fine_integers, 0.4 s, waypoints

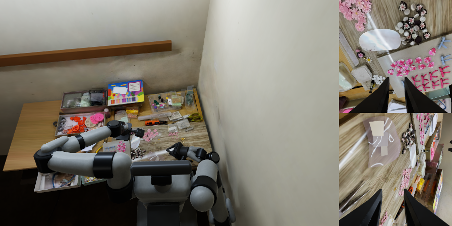R 262 -29 69, 26 80 -55, 25 49 83, 30. L 324 213 122, 0 1 -100, -99 16 0, 20. Camera -188 -23 1191, 54 -1 -84, -2 -100 0
26187,-2874,6862,5311,26207,14365,2993,32435,21292,12220,-20295,23957,91,2007

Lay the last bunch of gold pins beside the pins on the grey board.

35234,-5400,7289,10859,23840,14320,3110,32429,21286,12206,-20289,23984,88,2045
